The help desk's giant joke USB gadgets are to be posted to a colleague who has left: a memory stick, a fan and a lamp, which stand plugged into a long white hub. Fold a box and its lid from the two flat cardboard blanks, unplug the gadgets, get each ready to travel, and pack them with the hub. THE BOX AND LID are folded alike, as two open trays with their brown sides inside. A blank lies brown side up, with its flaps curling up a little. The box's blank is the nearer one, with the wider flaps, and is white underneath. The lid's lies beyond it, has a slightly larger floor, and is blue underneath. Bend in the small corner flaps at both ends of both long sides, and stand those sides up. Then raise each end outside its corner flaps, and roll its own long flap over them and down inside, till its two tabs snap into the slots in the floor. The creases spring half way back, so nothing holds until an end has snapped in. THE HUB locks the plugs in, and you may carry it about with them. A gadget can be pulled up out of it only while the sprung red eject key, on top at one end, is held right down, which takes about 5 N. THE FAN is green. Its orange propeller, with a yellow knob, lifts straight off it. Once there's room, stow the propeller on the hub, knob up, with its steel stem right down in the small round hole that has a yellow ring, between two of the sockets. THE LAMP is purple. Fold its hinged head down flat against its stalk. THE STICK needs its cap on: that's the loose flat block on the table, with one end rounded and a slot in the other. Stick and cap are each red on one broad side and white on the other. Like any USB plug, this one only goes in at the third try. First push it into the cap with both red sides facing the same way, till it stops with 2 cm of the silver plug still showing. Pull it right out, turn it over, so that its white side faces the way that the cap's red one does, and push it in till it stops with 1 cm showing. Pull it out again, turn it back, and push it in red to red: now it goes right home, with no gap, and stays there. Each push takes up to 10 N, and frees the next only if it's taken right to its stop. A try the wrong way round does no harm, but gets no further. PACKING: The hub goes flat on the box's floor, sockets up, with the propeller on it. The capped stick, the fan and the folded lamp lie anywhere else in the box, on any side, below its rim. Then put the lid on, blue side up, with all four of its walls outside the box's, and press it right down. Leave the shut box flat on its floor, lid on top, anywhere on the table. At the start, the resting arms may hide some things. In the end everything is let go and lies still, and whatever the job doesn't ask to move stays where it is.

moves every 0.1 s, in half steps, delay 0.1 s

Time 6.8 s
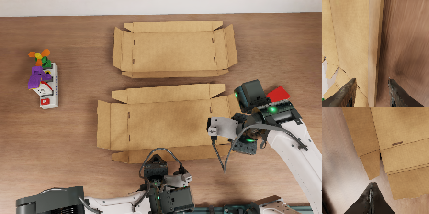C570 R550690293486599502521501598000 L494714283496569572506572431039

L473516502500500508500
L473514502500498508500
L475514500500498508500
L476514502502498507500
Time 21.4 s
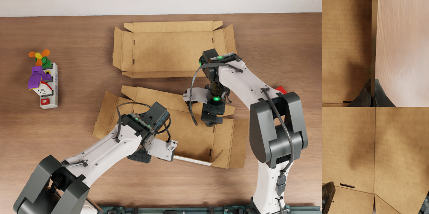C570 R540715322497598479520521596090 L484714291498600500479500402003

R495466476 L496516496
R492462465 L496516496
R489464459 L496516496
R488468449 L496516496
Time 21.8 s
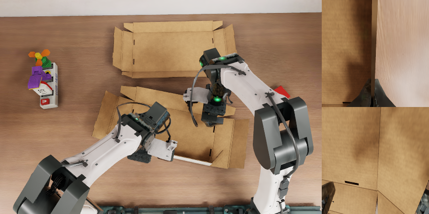C570 R540711321497598482520518596090 L484714291498600500478500402003

R488472444 L496516496
R492482453 L496516496
R494490466 L496516496494498503498
R503504497 L496516496
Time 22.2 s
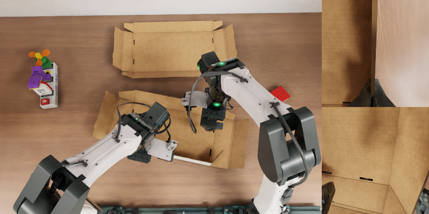C570 R538707317497599484520516597090 L484714291498600500478500402003

R509512522 L496516496
R513520541 L496516496
R516526555 L496516496
R540518533 L496516496
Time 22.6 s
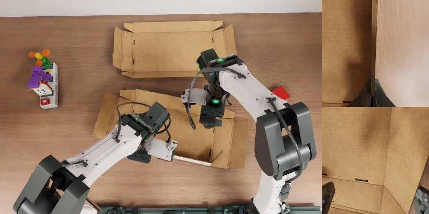C570 R538709320497598483520517596090 L484714291498600500478500402003

R555508512 L496516496
R562500493 L496516496
R561500483 L496516496
R553496479 L496516496
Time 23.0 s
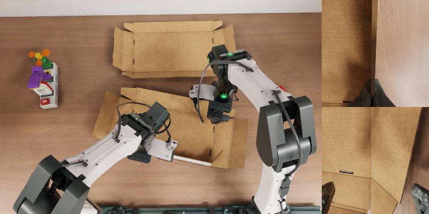C570 R546712322496598480522521595090 L484714291498600500478500402003

R538490487 L496516496
R534488491 L496516496
R532492490 L496516496
R534492488 L496516496
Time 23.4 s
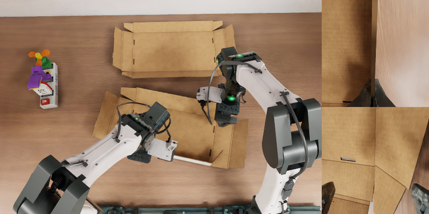C570 R550711321495598480520521596090 L484714291498600500478500402003

R532494490 L496516496
R531494491 L496516496
R532494492 L496516496
R534494491 L496516496
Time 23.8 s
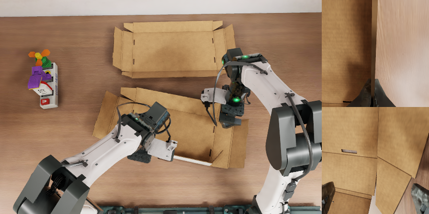C570 R553710320495598479520521596090 L484714291498600500478500402003

R528494494 L496516496
R521494495 L496516496
R515494495 L496516496
R515494495 L496516496
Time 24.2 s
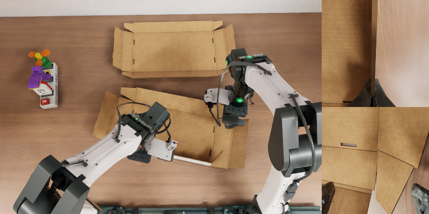C570 R555710319495598479520521596090 L484714291498600500478500402003

R515494495 L496516496
R515496495 L496516496
R515496495 L496516496
R515496495 L496516496
R515496495 L496516496
R515496495 L496516496
R511494497 L496516496
R507496498 L496516496
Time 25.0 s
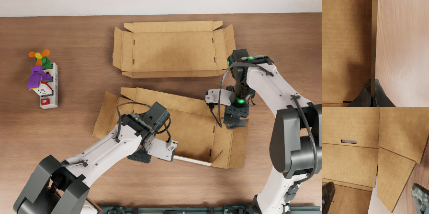C570 R556710319495598480520520596090 L484714291498600500478500402003

L496516496
L496516496
L496516496
L496516496
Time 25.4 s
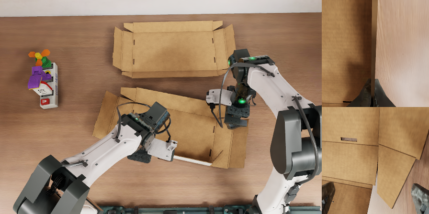C570 R557710319496598481520520596090 L484714291498600500478500402003

L496516496
L496516496
R497496483500502500500 L496516496
R494492466 L496516496
R480484464 L496516496
R466478472 L496516496
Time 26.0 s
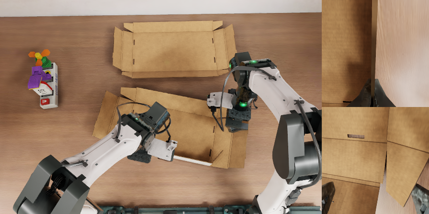C570 R557709315496598481520519596090 L484714291498600500478500402003

R452480478 L496516496
R444484477 L496516496
R457490478494506500500 L496516496
R471496481493506502500 L496516496
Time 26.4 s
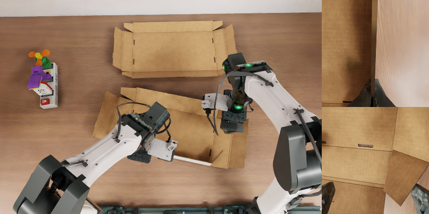C570 R551705314497599485520515597090 L484714291498600500478500402003

R497470494494506506500 L496516496
R516440504497504509500 L496516496
R538444518510506521500 L496516496
R557460533525508532500 L496516496
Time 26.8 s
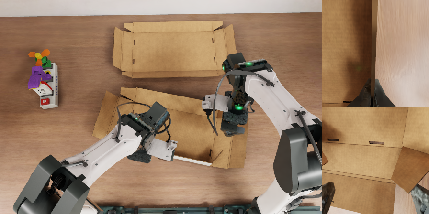C570 R553701311496598481523519596090 L484714291498600500478500402003

R543478519519504529500 L496516496
R541498504515498531500 L496516496
R545506502518498536500 L496516496
R535504501515498531500 L496516496
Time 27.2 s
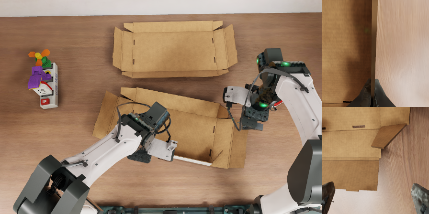C570 R565697315482598495527510596090 L484714291498600500478500402003

R535502504518498534500 L496516496
R537506508523496539500 L496516496
R535520506523498548500 L496516496
R520530505522494552500 L496516496
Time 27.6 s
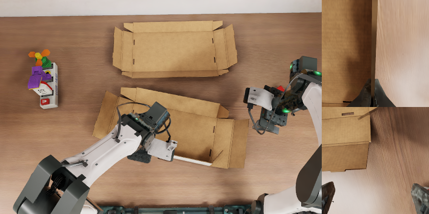C570 R576698316468594507531504595090 L484714291498600500478500402003

R489548506519490555500 L496516496
R470564505515490556500 L496516496
R453570505509492545500 L496516496
R444568509508494535500 L496516496
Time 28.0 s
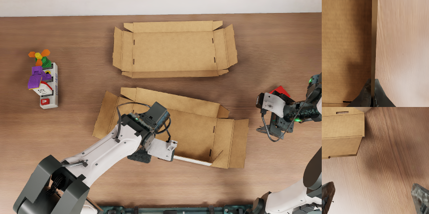C570 R579707316448584515529500596090 L484714291498600500478500402003

R452542506503498525500 L496516496
R465520499498498520500 L496516496
R458504504495500514500 L496516496
R448500508496500513500 L496516496
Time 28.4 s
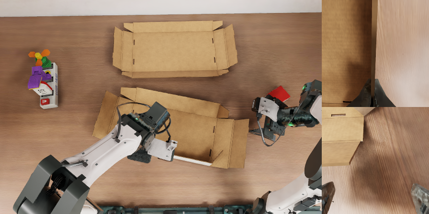C570 R576712317442579518528499596090 L484714291498600500478500402003

R442490508495500511500 L496516496
R444476507493502510500 L496516496
R448464511496504510500 L496516496
R448460511497504509500 L496516496
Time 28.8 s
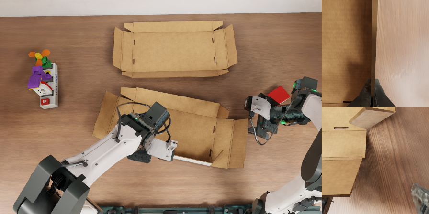C570 R569711318441579517526499597090 L484714291498600500478500402003

R445464511496504510500 L496516496
R444466512493504510500 L496516496
R456476508493506510500 L496516496
R472484509494506509500 L496516496
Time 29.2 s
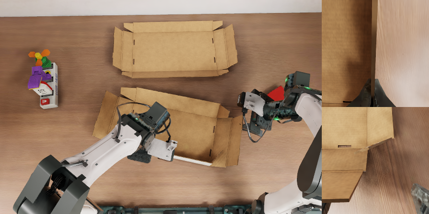C570 R563707319441579516526499597090 L484714291498600500478500402003

R496496504497506509500 L496516496
R511508500497502509500 L496516496
R508508500497502509500 L496516496
R508520500497500509500 L496516496
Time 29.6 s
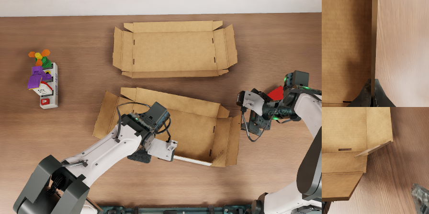C570 R564706319441579517528500596090 L484714291498600500478500402003

R503528497496498510500 L496516496
R501532496494498509500 L496516496
R496530496496498507500 L496516496
R490528496496500507500 L496516496
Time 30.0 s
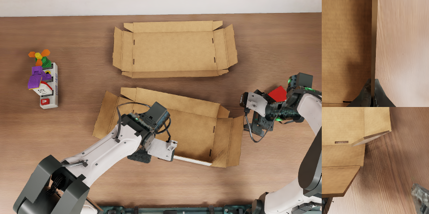C570 R566709319441578518528499596090 L484714291498600500478500402003

R487530496494500509500 L496516496
R486530495493500510500 L496516496
R484530496492500509500 L496516496
R483526495492500509500 L496516496
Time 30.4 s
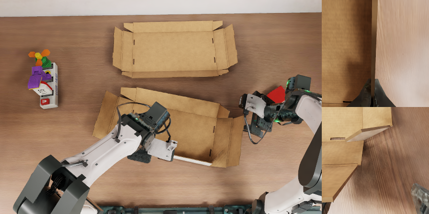C570 R566712320441578519527498596090 L484714291498600500478500402003

R484522496492500509500 L496516496
R486518495492500509500 L496516496
R486514495493500510500 L496516496
R486514495493500510500 L496516496
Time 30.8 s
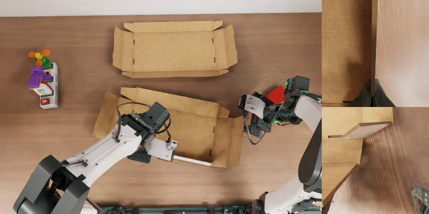C570 R566713320441578518527498596090 L484714291498600500478500402003

R486512495493500510500 L496516496
R484512496493500510500 L496516496
R484512496494500509500 L496516496
R484512496494500509500 L496516496
R486512495492500509500 L496516496
R486510495492500509500 L496516496
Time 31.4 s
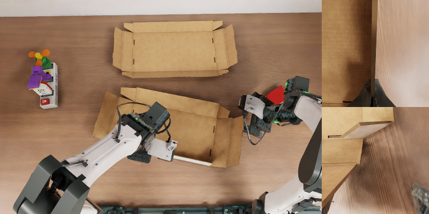C570 R566713320441578519527498596090 L484714291498600500478500402003

R484510496492500509500 L496516496
R487510496492500509500 L496516496
R487510496492500509500 L496516496
R487510496494500509500 L496516496
R486510497494500509500 L496516496
R484510496492500509500 L496516496
R484510496492500509500 L496516496
R487510496493500510500 L496516496
R487510496494500509500 L496516496
R487510496492500509500 L496516496
R484510496492500509500 L496516496
R486510497494500509500 L496516496
R487510496494500509500 L496514496
R487510496492500509500 L496516496
R484510496492500509500 L496516496
R484510496494500509500 L496516496
R487510496492500509500 L496516496
R487510496492500509500 L496516496
R486510497494500509500 L496516496
R486510497494500509500 L496516496
R487510496492500509500 L496516496
R487510496492500509500 L496516496
R486510497494500509500 L496516496
R486510497494500509500 L496516496
R486510497492500509500 L496516496
R476508499494486503500 L496516496
R469508503494474497500 L496516496
R463506512497462492500 L496516496
R465504519501456487500 L496516496
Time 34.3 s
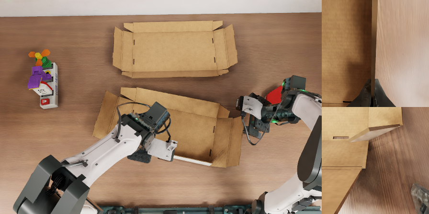C570 R564714319440579513521500598090 L484714291498600500478500402003

R469504520501454487500 L496516496
R472506517501454484500 L496516496
R473506519500456483500 L496516496
R473504519497456480500 L496516496
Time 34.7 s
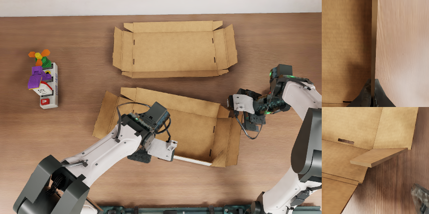C570 R559713321445584500498499600090 L484714291498600500478500402003

R476504519494456480500 L496516496
R479506519493456479500 L496516496
R479508519495458476500 L496516496
R479508519497458475500 L496516496
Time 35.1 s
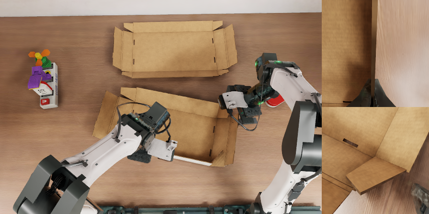C570 R556712323456589486475503597090 L484714291498600500478500402003

R479508516498460473500 L496516496
R482508516498460473500 L496516496
R487510513497474480500 L496516496
R493512510497484489500 L496516496
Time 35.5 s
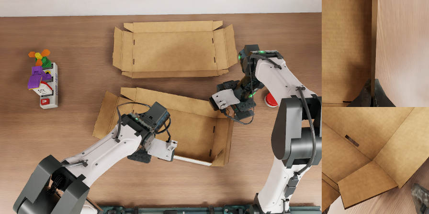C570 R553711324473594479457508590090 L484714291498600500478500402003

R491512492497492494500 L496516496
R487512476496492499500 L496516496
R485512475494494500500 L496516496
R486504483 L496516496
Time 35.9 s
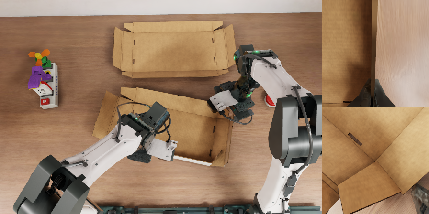C570 R553712323477594476453511588090 L484714291498600500478500402003

R486494480510498507500 L496516496
R482490469521498512500 L496516496
R479484455521496515500 L496516496
R477482449516496518500 L496516496
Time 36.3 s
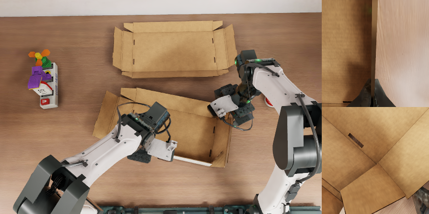C570 R553711320476596488452499588090 L484714290498600500477499403003

R474490450509496517500 L497516497496496501498
R472496451502496516500 L497516497496494501498
R475500459497496514500 L497516497496494501498
R477502472496498513500 L497516497496494501498
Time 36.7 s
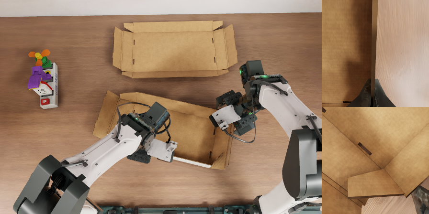C570 R552710315473596495452490587090 L484714290498600499476499403003

R478502479493498510500 L497516497496494501498
R474500483489508500500 L497516497496494501498
R471498486484518493500 L497516497496494501498
R466496489481530490490 L497516497496492501498
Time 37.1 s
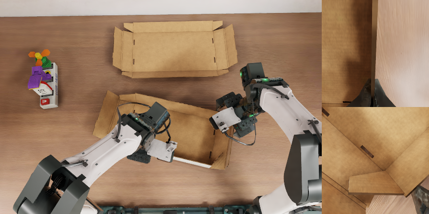C570 R552709314473596496453490587090 L484714290498600499476499403003

R462494491480538492490 L497516497496492501498
R463498492483534497494 L497516497496492501498
R463500495483538500495 L497516497496494501498
R459500496484542502495 L497516497496494501498
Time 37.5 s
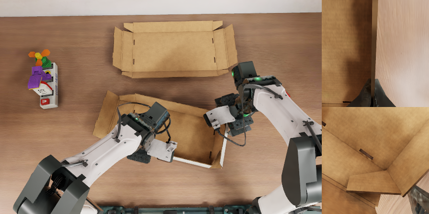C570 R550708313481598495467498594079 L484714290498600499476499403003

R462500496487532504500 L497516497496494501498
R466502495489522506500 L497516497496492501498
R470502496490510507500 L497516497496492501498
R470502496493506507500 L497516497496492501498
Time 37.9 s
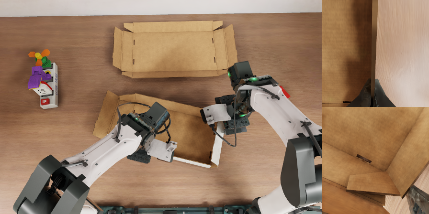C570 R549708313482598495479501598077 L484714290498600499476499403003

R472502498493504507500 L497516497496494501498
R473502496493502507500 L497516497496494501498
R473502496493502507500 L497516497496494501498
R473502496493500507500 L497516497496492501498
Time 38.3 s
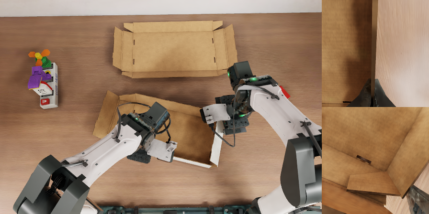C570 R549708313482598495481501598077 L484714290498600499476499403003

R473502496493500507500 L497516497496492501498
R472502498493500507500 L497516497496494501498
R473502496493500507500 L497516497496494501498
R472502498493500507500 L497516497496494501498
R473502496493500507500 L497516497496492501498
R472502498493500507500 L497516497496492501498
R472502498493500507500 L497516497496492501498
R473502496493500507500 L497516497496494501498
R473502496493500507500 L497516497496494501498
R473502496493500507500 L497516497496494501498
R472502498493500507500 L497516497496492501498
R473502496493500507500 L497516497496492501498
R474502498494500509500 L497516497496494501498
R477502498494500509500 L497516497496494501498
R477502498493500507500 L497516497496494501498
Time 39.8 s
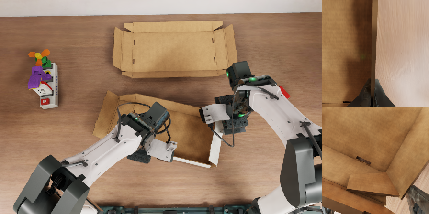C570 R548708313482598496481501598077 L484714290498600499476499403003

R477502498493500507500 L497516497496492501498
R477502498494500509500 L497516497496492501498
R477502498494500509500 L497516497496492501498
R477502498493500507500 L497516497496494501498
R479502493493502507500 L497516497496494501498
R477502489494502509500 L497516497496494501498
R479502485494502509500 L497516497496492501498
R480502481493504507500 L497516497496492501498
R481502479492502509500 L497516497496494501498
R481504479493502507500 L497514497496494501498
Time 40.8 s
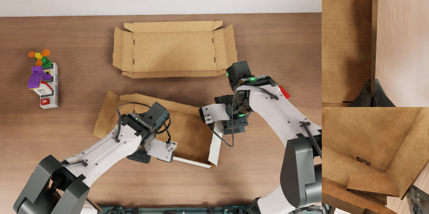C570 R548708313482598495482501598077 L484714290498600499476499403003

R481504482494500509500 L497516497496494501498
R481504482493500507500 L497516497496492501498
R481504482493500507500 L497516497496492501498
R481504482493500507500 L497516497496492501498
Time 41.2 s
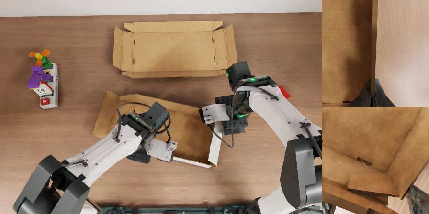C570 R548708313482598496482501598077 L484714290498600499476499403003

R481504482493500507500 L497516497496494501498
R481504482493500507500 L497516497496494501498
R481504482493500507500 L497516497496494501498
R481504482493500507500 L497516497496492501498
R483504486494500509500 L497516497496492501498
R486502489496500507500 L497516497496492501498
R491500494 L497516497496494501498
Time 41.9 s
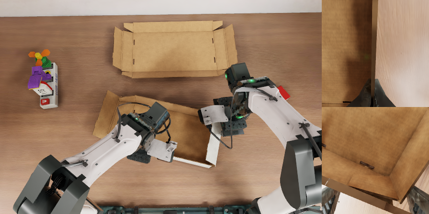C570 R546708311480598494482502598077 L484714290498600499476499403003

R493500496 L497516497496494501498
R493500496 L497516497496494501498
R493500496 L497516497496492501498
R493500496 L497516497496492501498
R494500497 L497516497496492501498
R494500497 L497516497496494501498
R494500497 L497516497496494501498
R494500497 L497516497496494501498
R494500497 L497516497496492501498
R494500497 L497516497496492501498
L497516497496492501498
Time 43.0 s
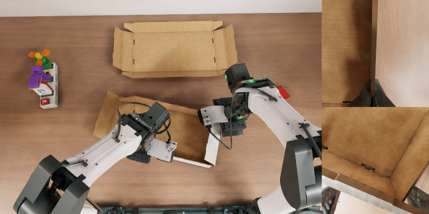C570 R546708311479598493483503598077 L484714290498600499476499403003

L497516497496494501498
L497516497496494501498
L497516497496494501498
R499496501490504499500 L497516497496492501498
R497492500480508498500 L497516497496492501498
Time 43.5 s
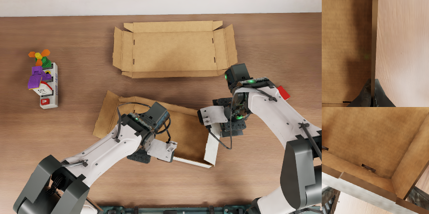C570 R546708310479597493483504598077 L484714290498600499476499403003

R496488507473510496500 L497516497496492501498
R497488517473512496500 L497516497496492501498
R499494518483510497500 L497516497496492501498
R500498517493508499500 L497516497496492501498
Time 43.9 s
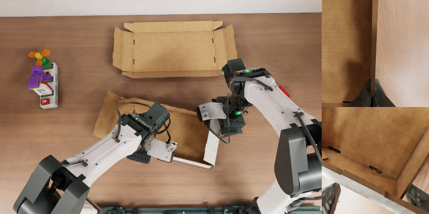C570 R545706309480595478487520597077 L484714290498600499476499403003

R502494516491512497500 L497516497496492501498
R502492516486518497500 L497516497496492501498
R500492517480522498500 L497516497496492501498
R502492518479524499500 L497516497496492501498
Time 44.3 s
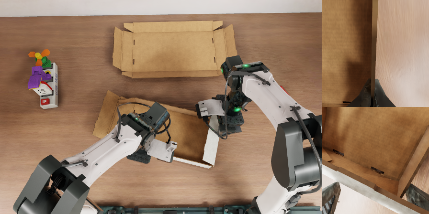C570 R544705309479594474492525596077 L484714290498600499476499403003

R505496518487520499500 L497516497496492501498
R506500517493514499500 L497516497496492501498
R507498515493524499500 L497516497496492501498
R506498517490538499500 L497516497496492501498
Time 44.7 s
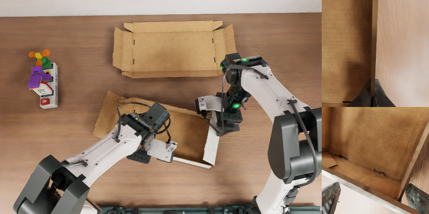C570 R543705310477592469499532595077 L484714290498600499476499403003

R506500517493550499500 L497514497496492501498
R507504515497554497500 L497516497496492501498
R509510511507554493495 L499516499496492501498
R511512508515554490495 L497516497496492501498
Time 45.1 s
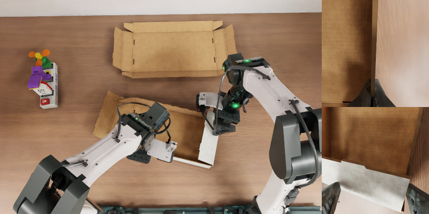C570 R541705310469591472518535592076 L484714290498600499476499403003

R517508505510540487500 L497516497496492501498
R523504502501528487500 L497516497496492501498
R524506504498516487500 L497516497496492501498
R526506505500510489500 L497514500497492503498
